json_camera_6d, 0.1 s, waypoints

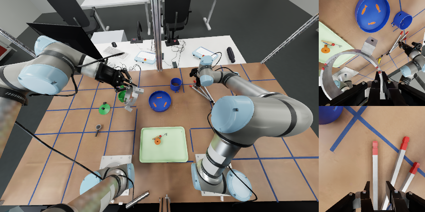R 378 -186 878, 20 38 90, 75 -66 11, 33. L -135 -107 484, 74 25 62, 36 -93 -5, 6. Camera 813, -5 -41 -91
{"right": {"position": [0.378, -0.186, 0.878], "rotation": [-0.636, -0.650, 0.415, 0.745, -0.657, 0.112], "gripper": 0.033}, "left": {"position": [-0.135, -0.107, 0.484], "rotation": [-0.565, -0.259, 0.783, 0.359, -0.932, -0.049], "gripper": 0.006}}

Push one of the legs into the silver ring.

{"right": {"position": [0.378, -0.186, 0.878], "rotation": [-0.637, -0.654, 0.409, 0.747, -0.655, 0.116], "gripper": 0.032}, "left": {"position": [-0.133, -0.109, 0.483], "rotation": [-0.573, -0.261, 0.777, 0.365, -0.930, -0.043], "gripper": 0.000}}
